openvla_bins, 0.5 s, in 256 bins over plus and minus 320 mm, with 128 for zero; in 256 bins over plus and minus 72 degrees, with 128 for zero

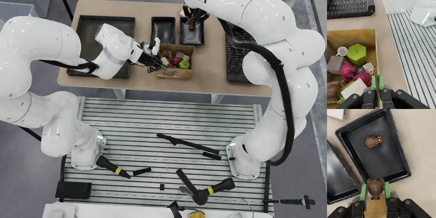R 154 -451 1077, -9 31 95, 92 39 -4, 28. L 3 -207 1026, 76 31 57, -13 93 -34, 3. Camera 988, 0 -34 -94

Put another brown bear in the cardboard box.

105 171 108 128 120 101 21 128 128 128 128 128 128 0
